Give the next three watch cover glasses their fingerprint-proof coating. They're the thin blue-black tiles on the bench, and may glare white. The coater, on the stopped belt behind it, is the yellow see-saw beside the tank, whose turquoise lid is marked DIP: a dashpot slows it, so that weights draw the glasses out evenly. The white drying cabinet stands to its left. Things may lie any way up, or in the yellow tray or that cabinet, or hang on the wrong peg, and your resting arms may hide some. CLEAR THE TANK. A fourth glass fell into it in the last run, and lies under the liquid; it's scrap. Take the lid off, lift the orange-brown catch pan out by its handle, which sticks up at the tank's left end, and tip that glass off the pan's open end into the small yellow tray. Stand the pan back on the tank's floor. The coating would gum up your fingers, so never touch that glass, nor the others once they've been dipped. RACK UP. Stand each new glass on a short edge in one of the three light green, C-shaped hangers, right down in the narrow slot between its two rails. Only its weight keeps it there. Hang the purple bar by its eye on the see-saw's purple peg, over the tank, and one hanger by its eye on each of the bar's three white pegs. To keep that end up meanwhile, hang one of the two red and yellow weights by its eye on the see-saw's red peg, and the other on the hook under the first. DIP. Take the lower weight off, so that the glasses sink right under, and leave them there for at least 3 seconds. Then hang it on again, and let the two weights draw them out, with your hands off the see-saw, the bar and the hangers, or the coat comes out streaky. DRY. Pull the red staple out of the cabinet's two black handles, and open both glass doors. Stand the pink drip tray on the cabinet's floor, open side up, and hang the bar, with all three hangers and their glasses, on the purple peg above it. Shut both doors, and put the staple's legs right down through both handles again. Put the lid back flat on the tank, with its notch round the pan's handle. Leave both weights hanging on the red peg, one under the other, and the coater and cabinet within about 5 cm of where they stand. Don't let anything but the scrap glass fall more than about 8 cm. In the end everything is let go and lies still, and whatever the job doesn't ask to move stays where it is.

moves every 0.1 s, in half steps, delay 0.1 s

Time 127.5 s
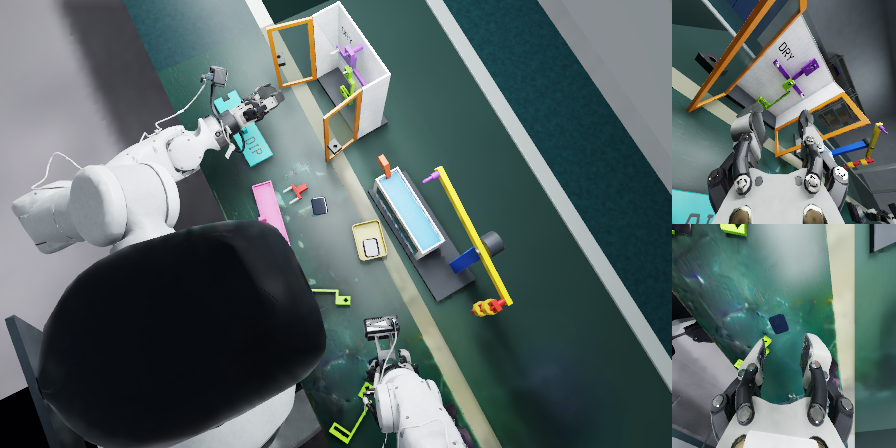C576 R528778245496596526599501513050e543654184 L462764394586497552532425442045e369722311

L505474489531500519500e498498481
L505474489530500520500
L506472492531500519500
L507474490531502519500
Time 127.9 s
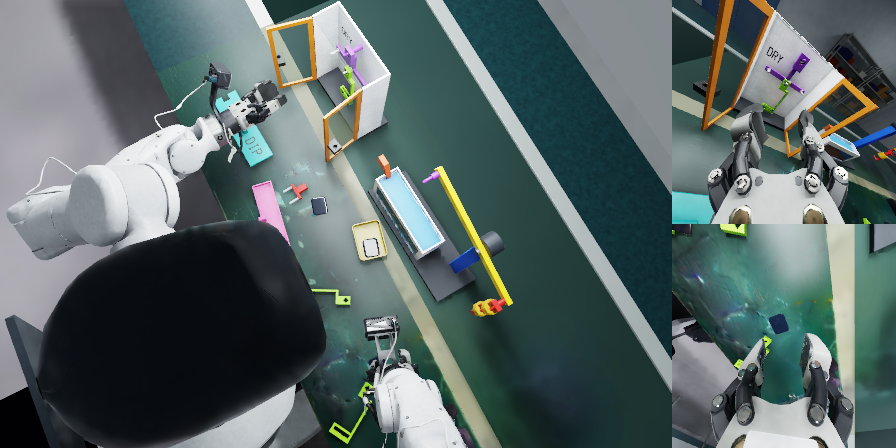C576 R528778245496596526599501513050e543654184 L463759393586498551542446427045e368721308

L505474489530502520500
L505474489530500520500
L507472490533502519500
L514474493533502519500
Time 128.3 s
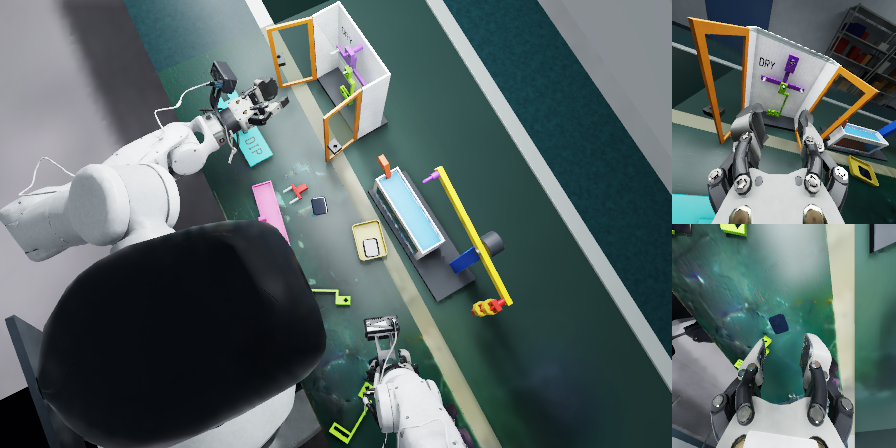C576 R528778245496596526599501513050e543654184 L464754391587500549547471417045e366719307

L519476498530502520500
L542478510526502516500
L560484523522502514500
L553488520515502507500
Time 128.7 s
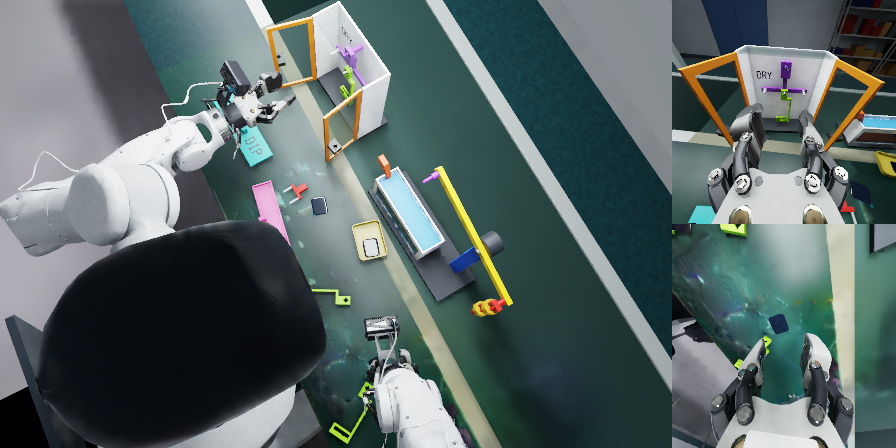C576 R528778245496596526599501513050e543654184 L470749393587502549549496413045e366719310

L551496523505502502500
L558508533
L563502535
L542502524
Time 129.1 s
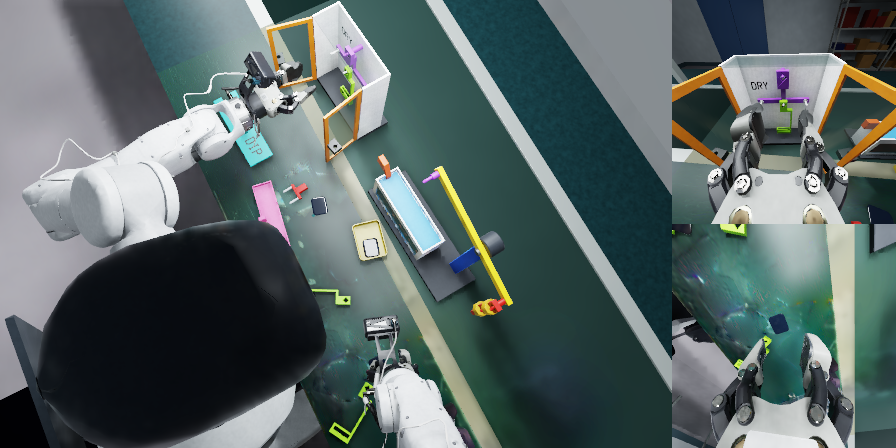C576 R528778245496596526599501513050e543654184 L481749398587502548548501413045e372724318

L535502520
L533504519
L533502519
L526502514
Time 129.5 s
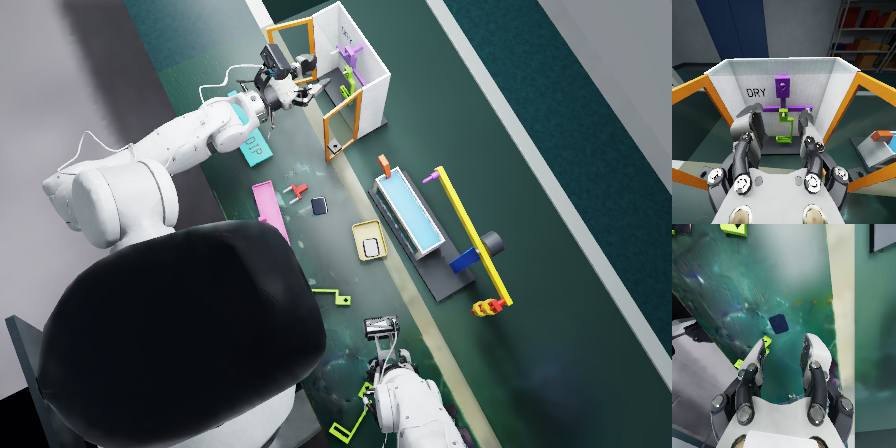C576 R528778245496596526599501513050e543654184 L488749403588502548548501412045e378728324

L521502512
L517502510
L514502508
L514502508
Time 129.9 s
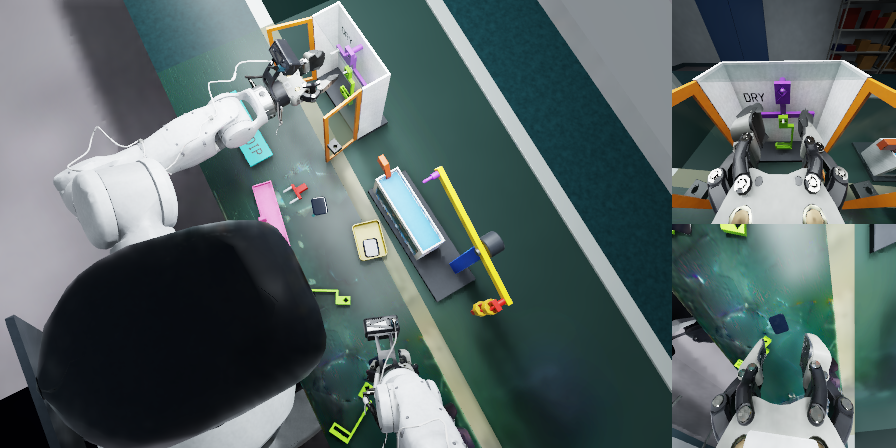C576 R528778245496596526599501513050e543654184 L492749405588502548548501412045e382730326

L515504507
L515502507
L509502504
L504502502
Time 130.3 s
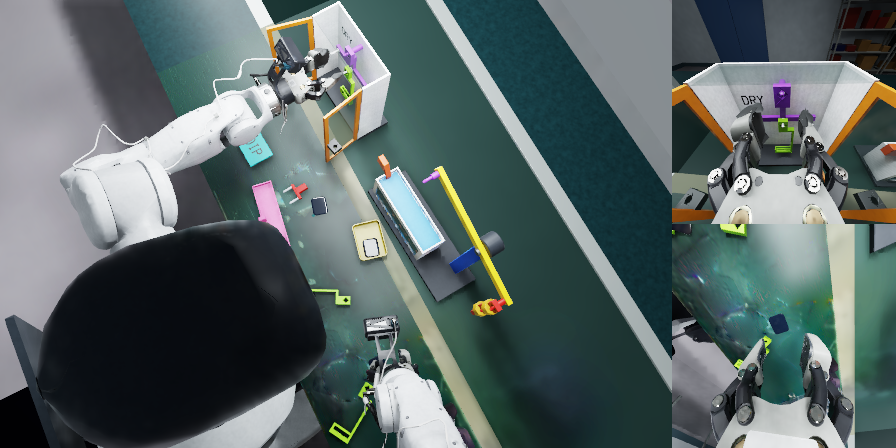C576 R528778245496596526599501513050e543654184 L494749406588502548548501412045e384731328

hold
hold
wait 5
L513498510
L524496515500498500500
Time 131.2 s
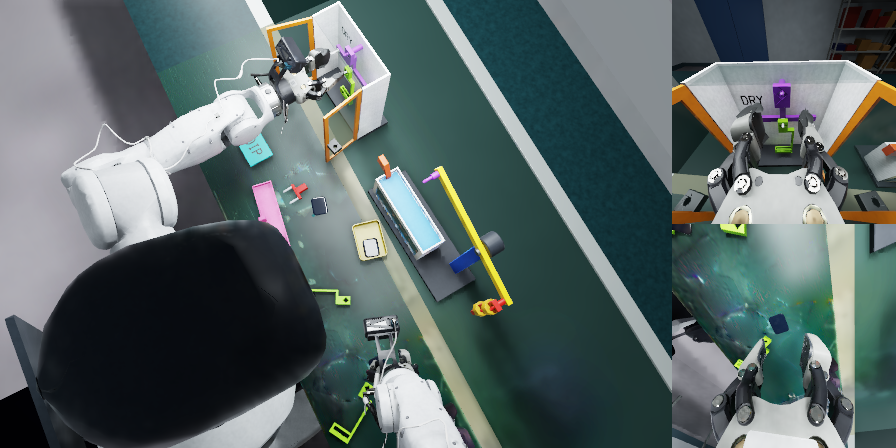C576 R528778245496596526599501513050e543654184 L495750407588502548548501412045e385731328

L524494515
L521498512
L517500512
L514498508
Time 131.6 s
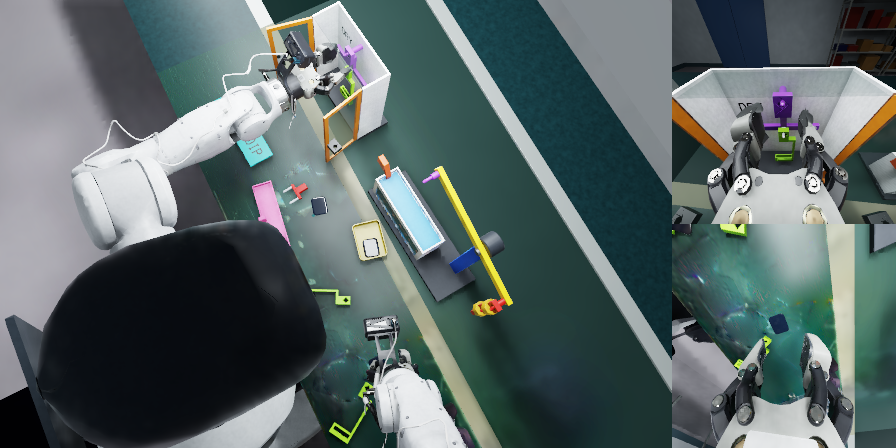C576 R528778245496596526599501513050e543654184 L499749410587502549549501413045e388732331

L509498504
L509500504
L510502507
L512500508
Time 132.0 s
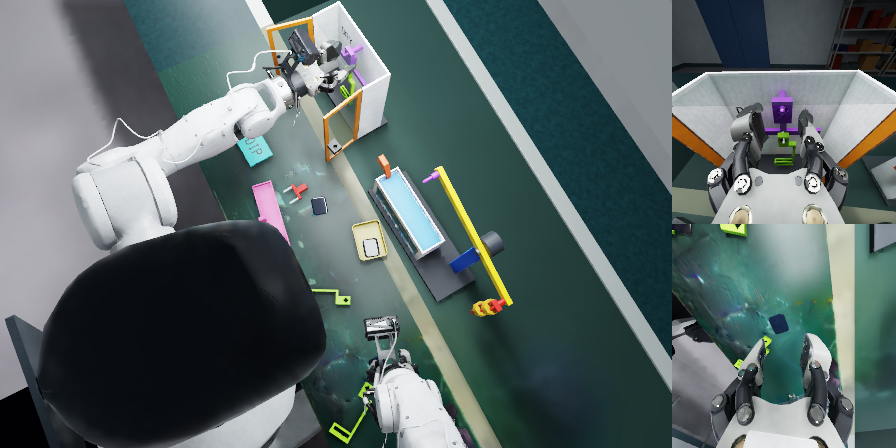C576 R528778245496596526599501513050e543654184 L501749411587502549549501413045e390733332

L508500506
L504500502502500501460
L500502500502500501460
L500502500500500500467
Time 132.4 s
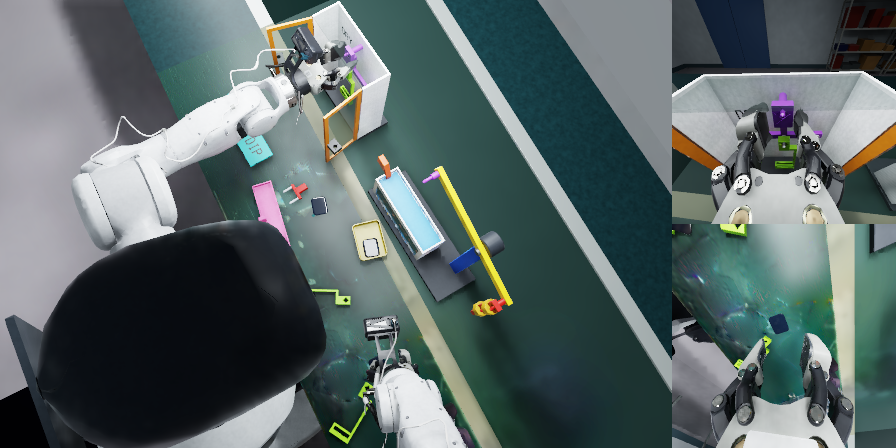C576 R528778245496596526599501513050e543654184 L503749412587502549549502413030e392733333

L499500502500500500474
L499500502500500500474
L500500500500500500474
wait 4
L496496498
L493492497
L490492493
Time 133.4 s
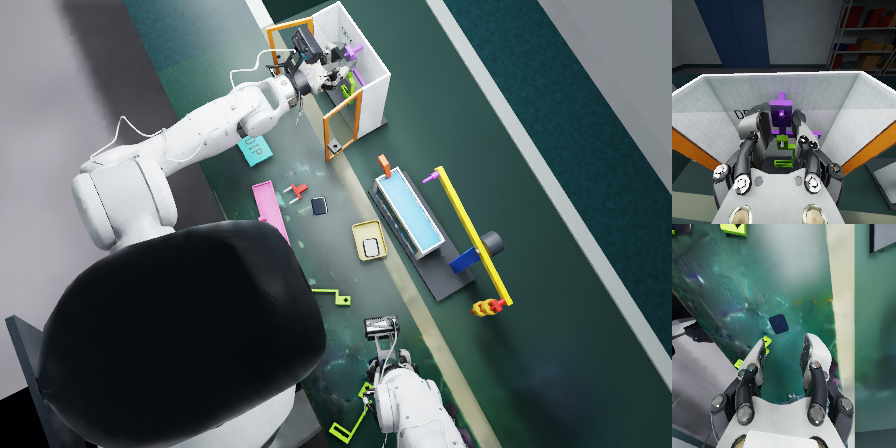C576 R528778245496596526599501513050e543654184 L502749411587502549549502413026e391733333

L488494492
L487498490
L490498493
L490498493
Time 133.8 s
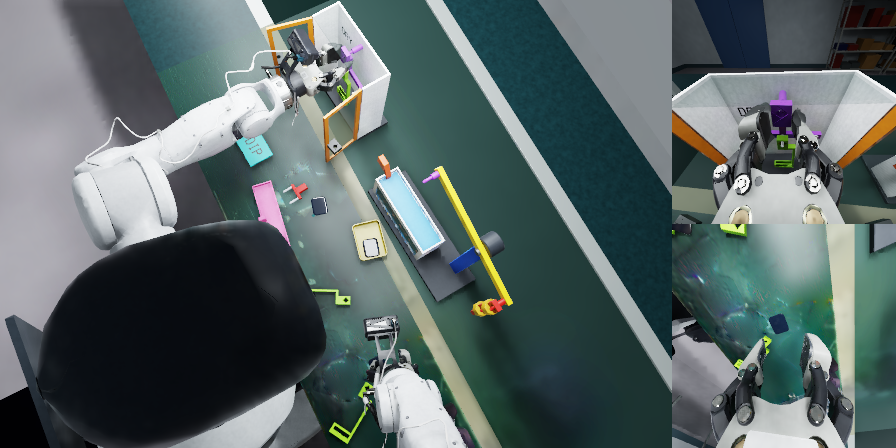C576 R528778245496596526599501513050e543654184 L500748410587502549549502413026e389732332

L488498492
L487498490
L491496491
L496496494
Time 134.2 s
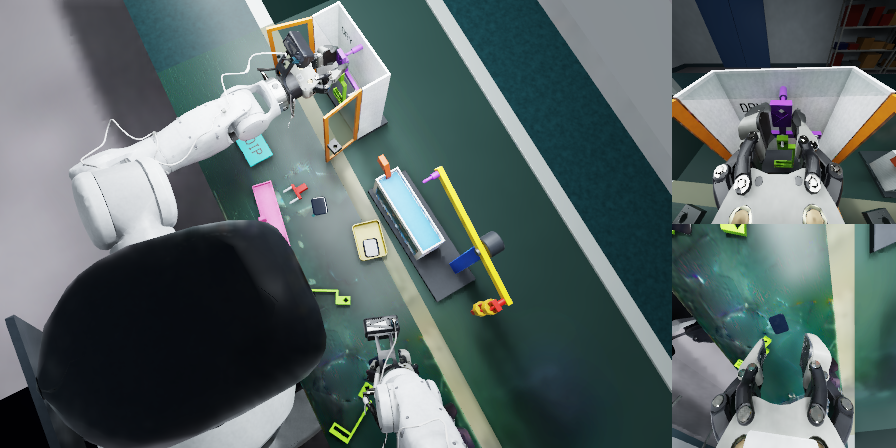C576 R528778245496596526599501513050e543654184 L498749409587503549549502413026e387731331

L499496497
L501496498
L501496498
L501496498
L501496498
hold
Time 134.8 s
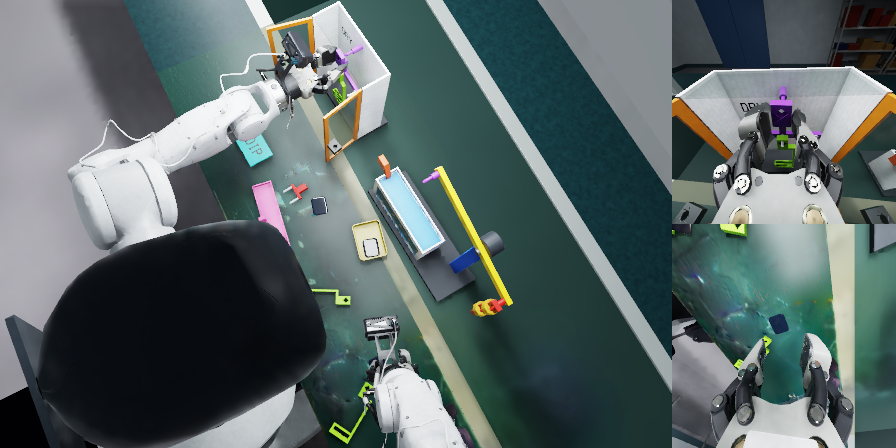C576 R528778245496596526599501513050e543654184 L498748409587502549549502413026e387731330

hold
hold
hold
L477500483
L453500468500502500490
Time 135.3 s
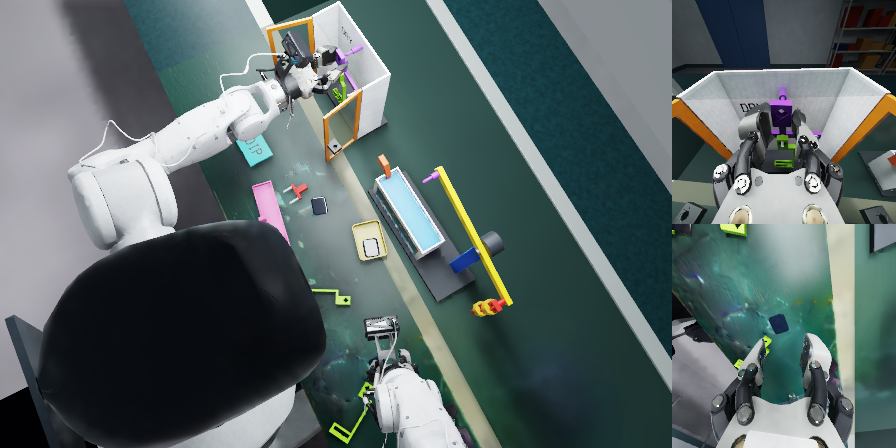C576 R528778245496596526599501513050e543654184 L497748408587502549549502413026e385731329

L439504461
L437504460500504500490
L448504465
L447506467499502502490
